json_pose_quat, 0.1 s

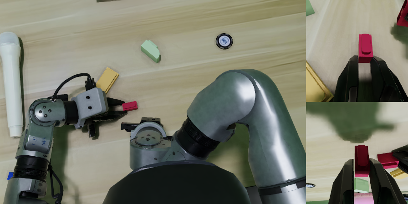R 206 18 46, 39 -7 -92, 17 99 0, 15. L 253 80 11, 9 -87 -49, -100 -10 0, 15. Camera 112 24 707, 21 -2 -98, -10 -99 0
{"right": {"position": [0.206, 0.018, 0.046], "rotation": [0.201, 0.082, 0.976, -0.019], "gripper": 0.015}, "left": {"position": [0.253, 0.080, 0.011], "rotation": [0.339, 0.641, -0.579, 0.374], "gripper": 0.015}}

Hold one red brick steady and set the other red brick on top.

{"right": {"position": [0.200, 0.003, 0.053], "rotation": [0.138, 0.150, 0.979, -0.025], "gripper": 0.000}, "left": {"position": [0.255, 0.080, 0.012], "rotation": [0.338, 0.643, -0.580, 0.369], "gripper": 0.000}}
